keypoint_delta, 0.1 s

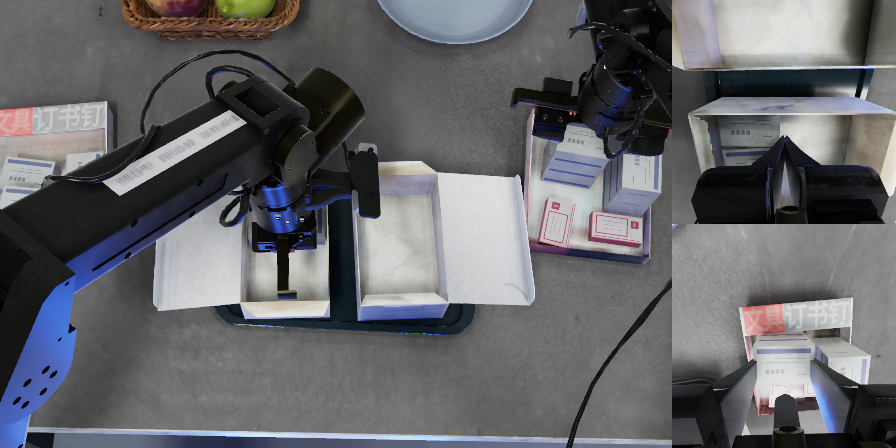R 257 785 408, 3 99 12, 98 -1 -20, 48. L -45 820 313, 3 100 -1, 3 -1 -100, 0. Camera 858, 0 93 37, 100 0 0

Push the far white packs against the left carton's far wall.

R500500500508500499492500502 L500500503498500502498500502
